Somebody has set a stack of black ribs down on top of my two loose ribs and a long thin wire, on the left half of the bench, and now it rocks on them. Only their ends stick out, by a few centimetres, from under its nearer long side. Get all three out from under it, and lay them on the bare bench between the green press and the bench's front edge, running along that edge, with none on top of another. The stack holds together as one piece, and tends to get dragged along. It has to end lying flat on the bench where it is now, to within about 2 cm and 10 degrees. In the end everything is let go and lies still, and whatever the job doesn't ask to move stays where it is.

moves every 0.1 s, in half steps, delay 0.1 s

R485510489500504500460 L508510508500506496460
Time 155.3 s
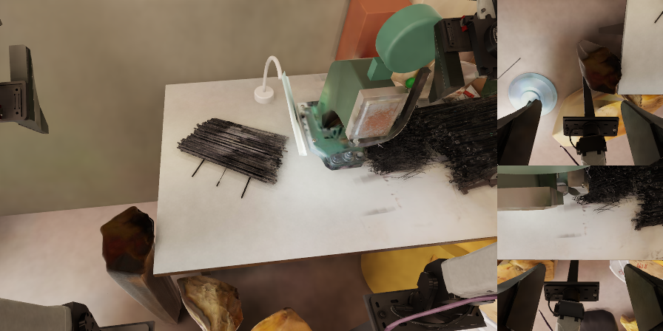C555 R584584346496589545600499510087 L412585327496587548600499510087

R469518476498508500460 L519520513500510494460
R450528460498512500460 L529534521499518490460
R443522451504518500482 L541538528503524486460
R445520449508524500489 L548536534505528482460
R448520453508528500500 L552534537509530482479
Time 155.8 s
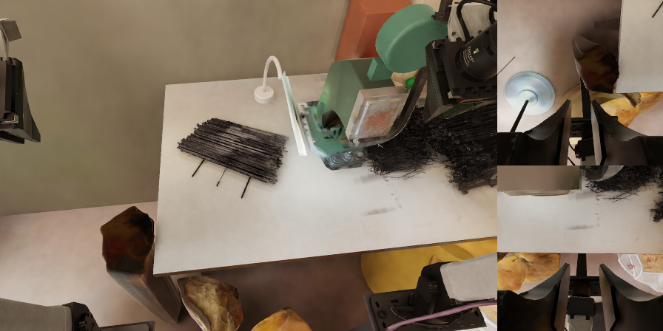C555 R573592339496592540600501509032 L415592329504589545600494504001

R450524456508530500500 L552532537509530482500
R450528458506532498500 L554534537509532482500
R467520472506530498500 L544522532509526484500
R469518472508530500500 L544524532507526484500
R464520468508532500500 L546530534505528482500
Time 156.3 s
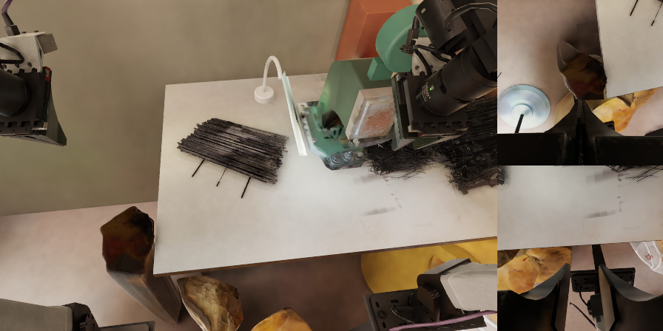C555 R562598330501592538600499499032 L422599334518587546598485490000

R454528454508530500500 L554540535503530480500
R468518466508528500500 L546534530503526484500
R470520469508530500500 L546532530505526482500
R466522468506532500500 L548530530507528482500
R454532456504530498500 L554538533505530480500
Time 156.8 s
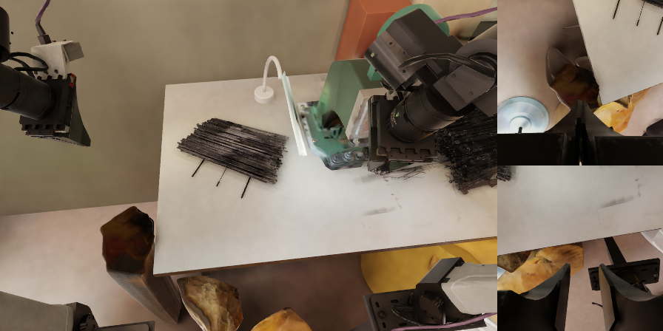C555 R550604322504592539600500491032 L429606339530585543595477478000

R470526467504528498500 L545530528503526482500
R471532473502530494500 L545530528503526482500
R467536478502532494500 L547532528505528480500
R452544470500530492500 L555540527503530478500
R469538478500528492500 L549532522503526480500
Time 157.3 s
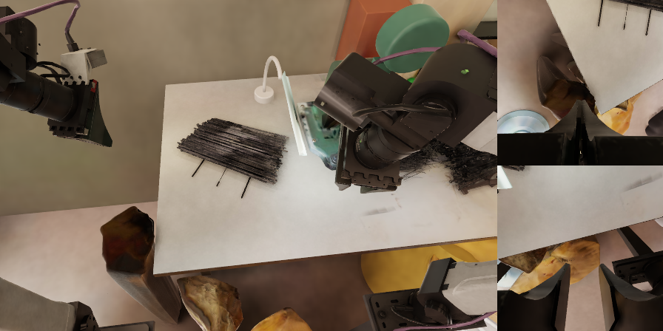C555 R538610315506593537598501480032 L435614344543582538589470466000

R467536488502530494500 L549530524503526480500
R462536494502532494500 L549530524505528480500
R446542495502530494500 L555538527503532478500
R456532500504524496500 L547532520501526480500
R449522513508518500500 L547532518503526480500
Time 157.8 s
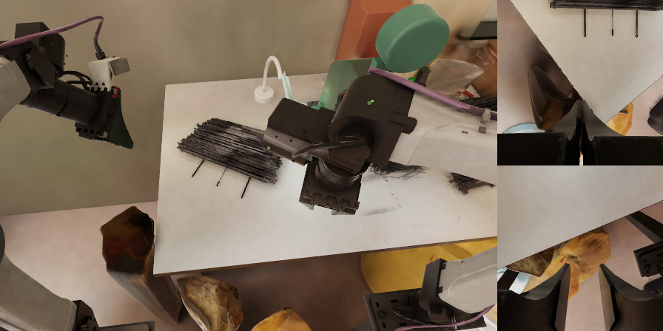C555 R528621312516594532594496467032 L442622349554578531581462454000

R441516523510512503500 L551530519503528478500
R427524528508508502500 L557536521503530476500
R443520523508506500500 L549532516501526478500
R445520531508504500500 L547526520503526478500
R444516539508502500500 L549522524505526478500
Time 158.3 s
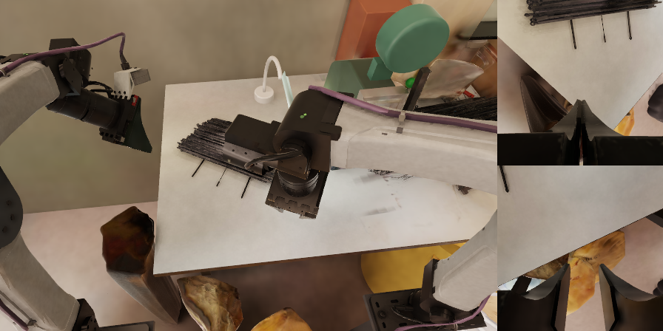C555 R516627315516594532593497462032 L448630353564573524571456445000

R434522549508502500500 L555528527505530476500
R452518542506502498500 L549516524505526478500
R456518546506502496500 L545510522505526478500
R457516556506502496500 L545506520507526476500
R449520569506500496500 L549514522505528476500
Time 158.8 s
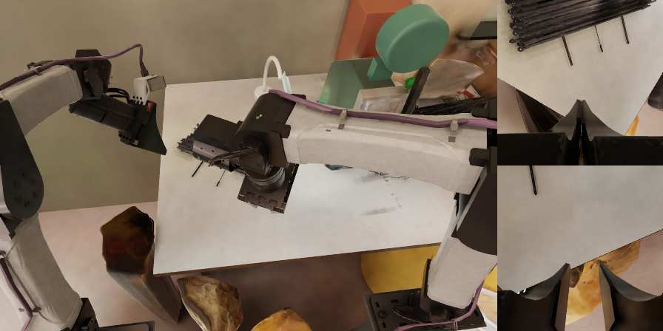C555 R503631322514594533592500462032 L454636358572568516560452436000

R467518556506500494500 L543512510501524478500
R471518556504498494500 L540510504499522478500
R467516560504498494500 L538504498499520478500
R455520570504500494500 L540506496497520478500
R473522555503500490500 L538504490495516482500
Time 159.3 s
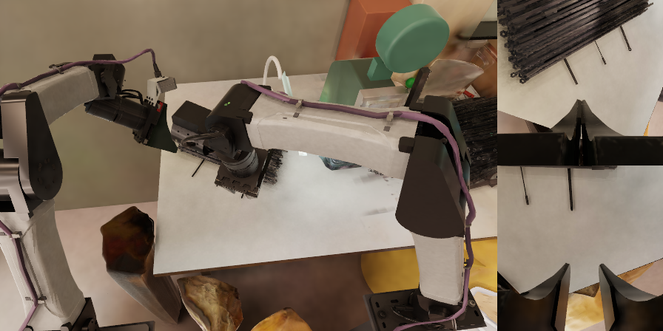C555 R492636333512593534592503461032 L459642362578562510549451428000

R479524551501498488500 L541510488493512484500
R479524551501498488500 L545514488493508486500
R471524562501498488500 L548522490493506486500
R490524547499500484500 L542526490491504488500
R506530536497500482500 L537528486489502489500
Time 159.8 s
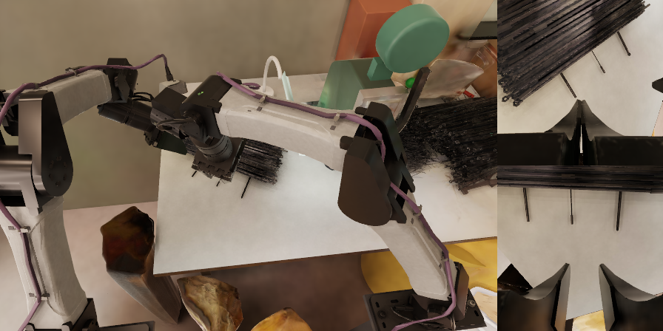C555 R479641345508593536592507462032 L464645362579561506544451425000

R515532527497500480500 L535526486489500489500
R515530527497500482500 L535524484489500489500
R517530525497500482500 L533520486489500489500
R523528521497500482500 L529516487490500491500
R527520513497500482500 L523512487490500491500
